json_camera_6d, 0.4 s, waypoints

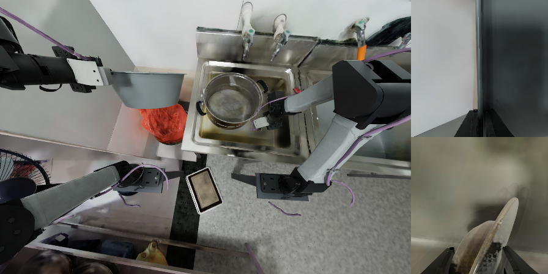R 388 -81 695, 36 14 92, -23 -94 24, 31. L -313 -207 364, 37 -44 82, -3 88 48, 5. Camera 542, -1 -27 -96
{"right": {"position": [0.388, -0.081, 0.695], "rotation": [-0.903, 0.301, 0.306, -0.235, -0.943, 0.236], "gripper": 0.031}, "left": {"position": [-0.313, -0.207, 0.364], "rotation": [0.930, 0.203, -0.306, -0.032, 0.875, 0.483], "gripper": 0.005}}

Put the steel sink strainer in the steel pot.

{"right": {"position": [0.382, -0.062, 0.693], "rotation": [-0.927, 0.295, 0.233, -0.225, -0.932, 0.283], "gripper": 0.000}, "left": {"position": [-0.313, -0.206, 0.364], "rotation": [0.930, 0.204, -0.306, -0.033, 0.875, 0.482], "gripper": 0.000}}
